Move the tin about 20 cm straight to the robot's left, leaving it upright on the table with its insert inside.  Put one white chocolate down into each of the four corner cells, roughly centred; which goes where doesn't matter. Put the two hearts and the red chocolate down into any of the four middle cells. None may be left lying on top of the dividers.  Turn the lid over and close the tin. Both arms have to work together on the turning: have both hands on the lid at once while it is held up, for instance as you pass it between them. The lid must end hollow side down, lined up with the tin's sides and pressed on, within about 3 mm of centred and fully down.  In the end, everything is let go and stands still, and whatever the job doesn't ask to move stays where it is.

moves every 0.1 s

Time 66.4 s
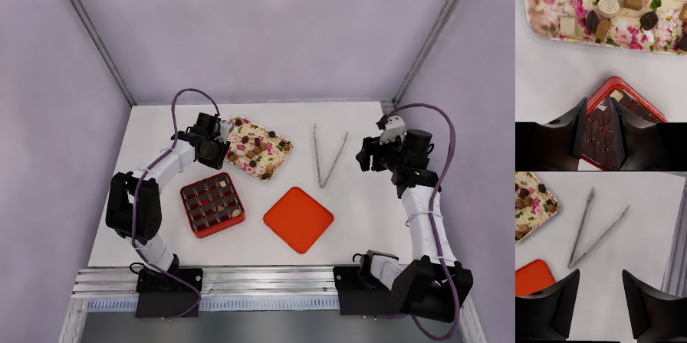C560 R581684379476551582596502527061 L461714391521588543589501455035

L501513568493506504500
L499519559493506504500
L497527550492505504500
L496526532492505503500
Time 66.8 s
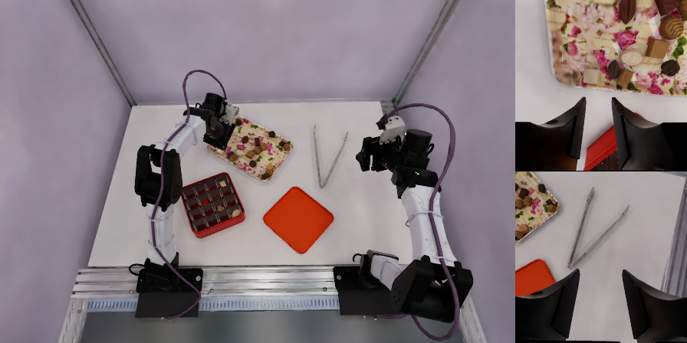C560 R581684379476551582596502527061 L462721412518591538588503453037

L496521522493504502500
L497509509495504501500
L498500503497503500500
L498496500498503499500
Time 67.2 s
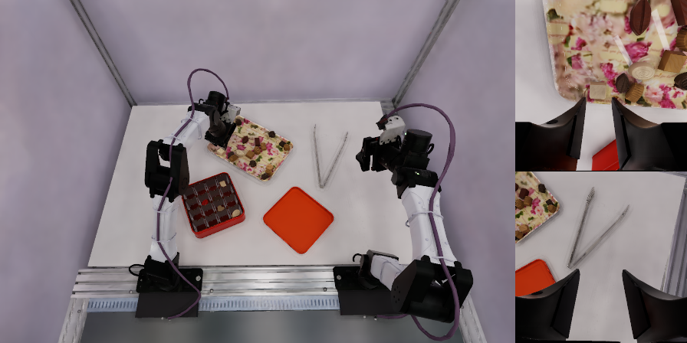C560 R581684379476551582596502527061 L461726416516593533587502452037

L499496500
L499496501
L499497502
L499499501
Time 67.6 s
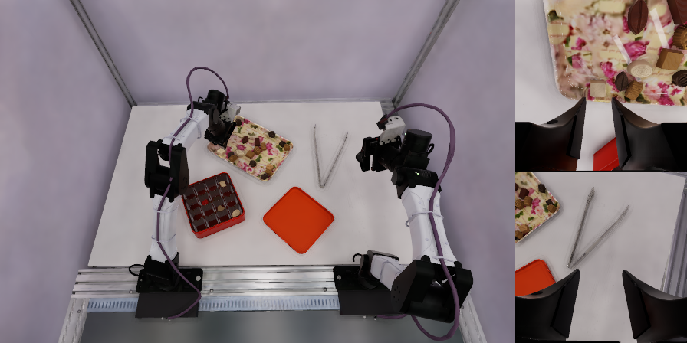C560 R581684379476551582596502527061 L461724416517593533587502450037

hold
L500502499
hold
hold
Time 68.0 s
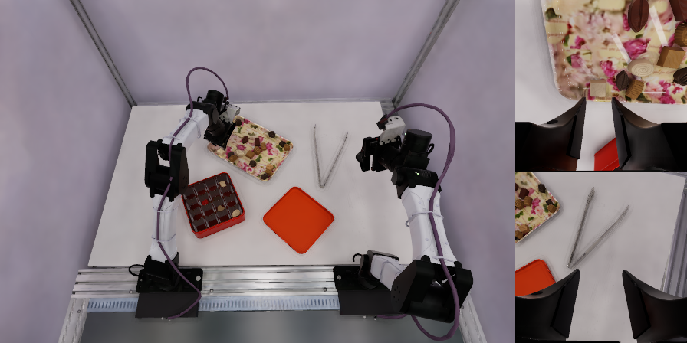C560 R581684379476551582596502527061 L461725416518593531586500449037

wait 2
L500505501
L500510501499500501500
L500514501
L499514501
L500512502499500501500
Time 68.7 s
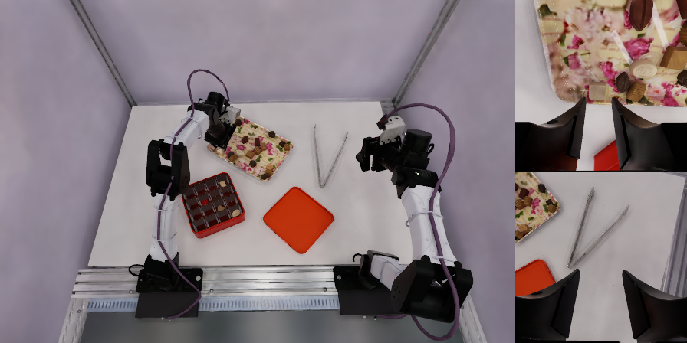C560 R581684379476551582596502527061 L461728416517594529586500449037

L500510502
L500511503
L500511503500499501500
L500512503
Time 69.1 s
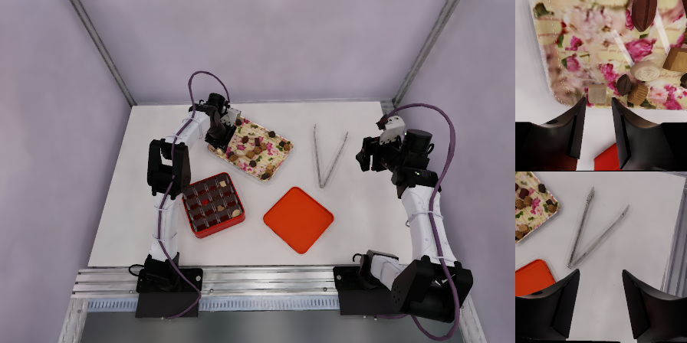C560 R581684379476551582596502527061 L461730416517594528586499449037

L499511502
L499508503
L499504503
L499504502
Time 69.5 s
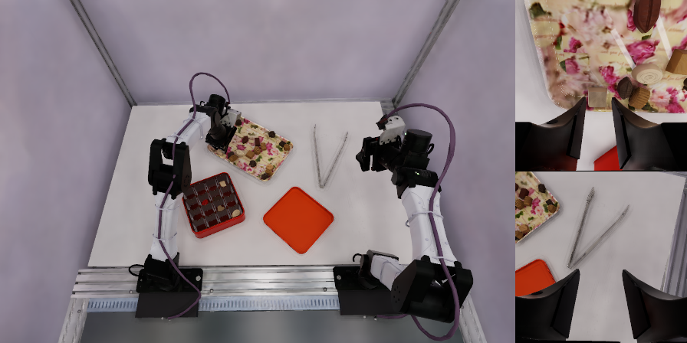C560 R581684379476551582596502527061 L461731416517594528586499449037

L499504501
L499504501
L499504500
L498504499
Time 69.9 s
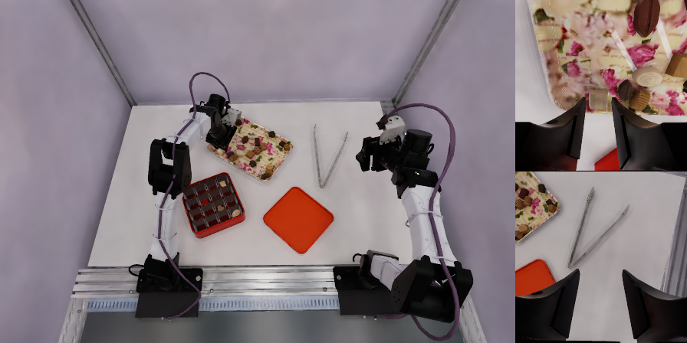C560 R581684379476551582596502527061 L461731417517594530586500449037

L498504497
L498503497
L499502498
hold
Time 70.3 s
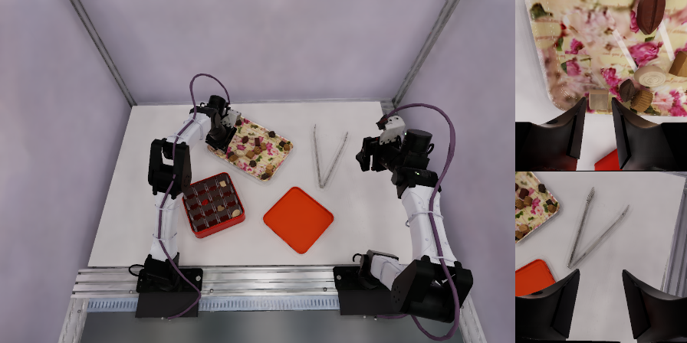C560 R581684379476551582596502527061 L461732416516594529586500450037

hold
hold
L501500500500500500478
L501500500500500500478
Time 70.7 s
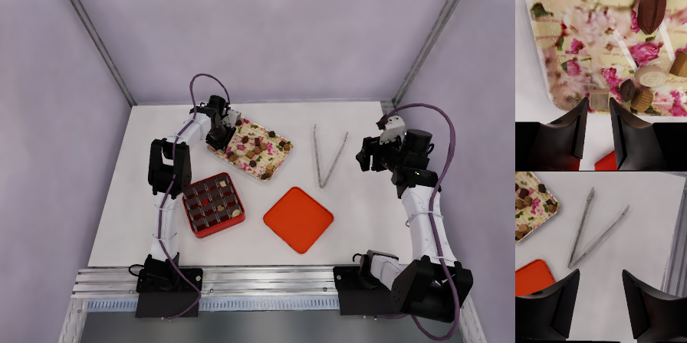C560 R581684379476551582596502527061 L461732416516594529586501450028

L501500500500500500484
L501500500500500500492
L501499500500500500492
L501500500500500500492
L500490500
L500480500500499500490
L499457498500497500490
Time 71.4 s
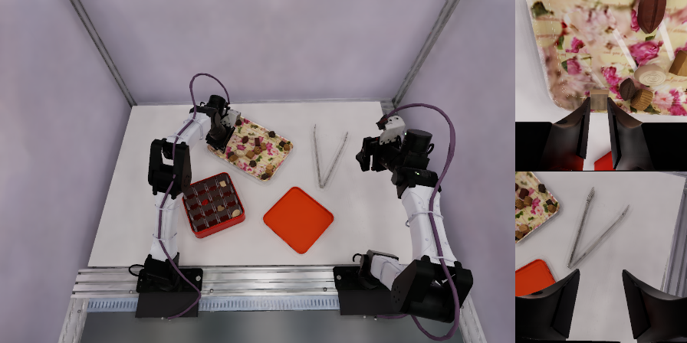C560 R581684379476551582596502527061 L460731416516595528587500450024

L497436496500495500490
L487436477501484499490
L477445456502474498490
L465466430502465497490
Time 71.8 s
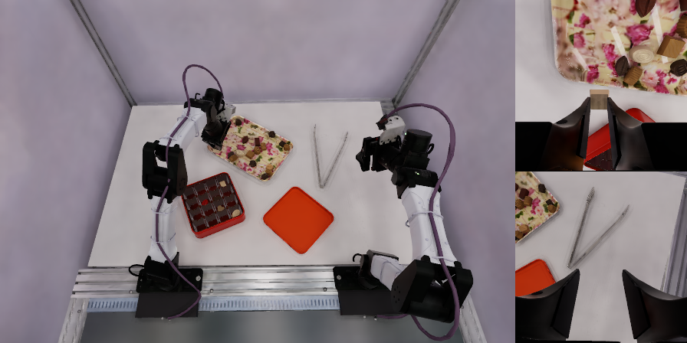C560 R581684379476551582596502527061 L457720407511596527593499463024

L460473430507460497490
L458481439512457497490
L459487446514455497490
L462493450514457497490
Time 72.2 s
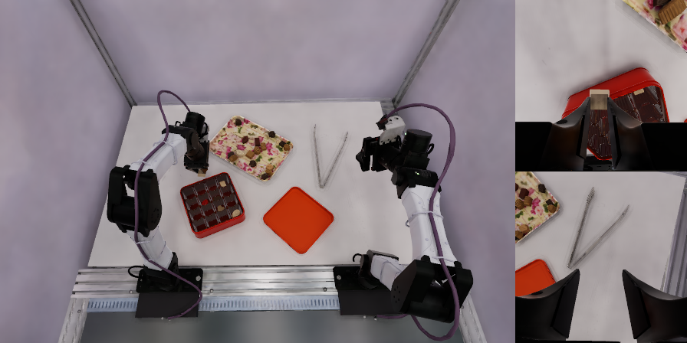C560 R581684379476551582596502527061 L445718381501595531600499501024

L463494451513458497490
L470493465512465498490
L476493475510472499490
L486493491508482499490
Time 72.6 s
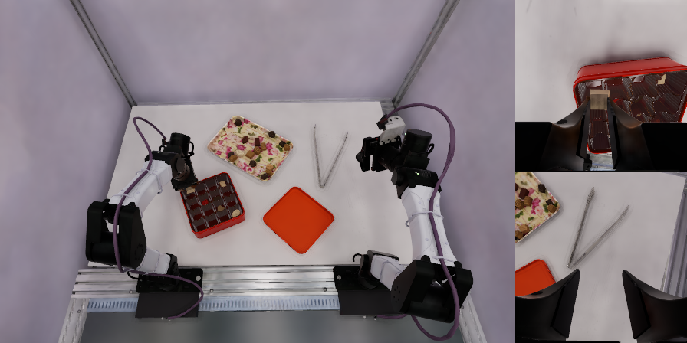C560 R581684379476551582596502527061 L436717368491593536595496532024

L491496498506489500490
L494495502505494500490
L495495503504496501490
L495495502504498501490
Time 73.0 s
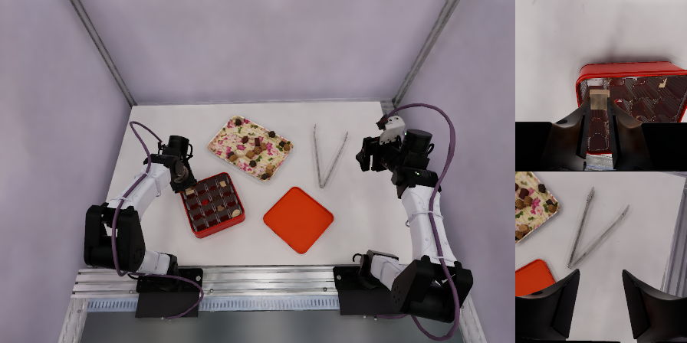C560 R581684379476551582596502527061 L436718367490592537593495537024

L495494502504498501490
L496495502503499501490
L497496501
hold
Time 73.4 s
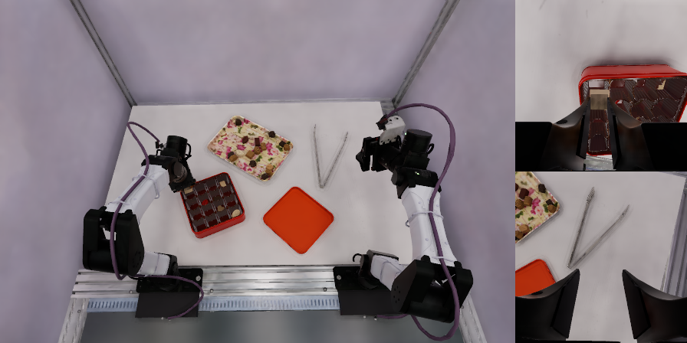C560 R581684379476551582596502527061 L434716368488591540592495539024

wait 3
L500505499498500500490
L500511499496500501490
L500515499494500501490
L500519498493500501490
L501520497493500501490
